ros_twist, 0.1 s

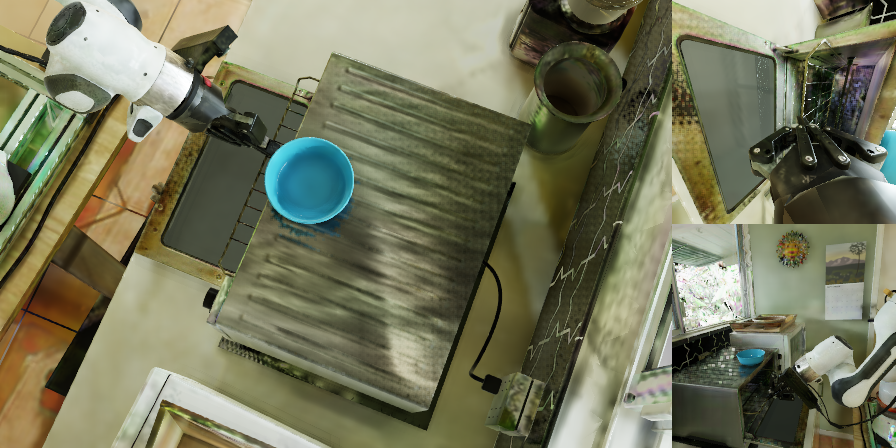R 466 265 149, 75 11 -65, 64 8 76, 4. Camera 755 -52 1372, -12 21 -97, 88 48 0

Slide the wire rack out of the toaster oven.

twist: {linear: {x: -0.119, y: -0.017, z: 0.001}, angular: {x: 0.00, y: 0.00, z: 0.00}}
gripper: {position: 0.000}
